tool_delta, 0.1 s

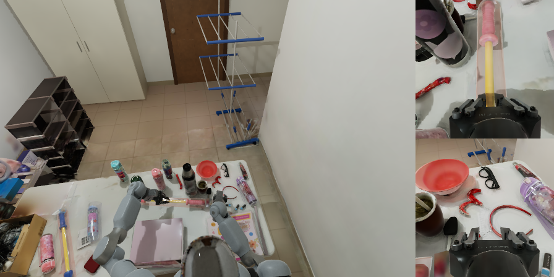R 57 1306 666, 12 71 69, 98 0 -17, 41. L -312 1315 625, 48 86 18, -5 24 -97, 18. Camera 1375, -2 73 68, 100 3 0

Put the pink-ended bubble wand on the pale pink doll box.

R500500500500500500498 L504500498501500500482
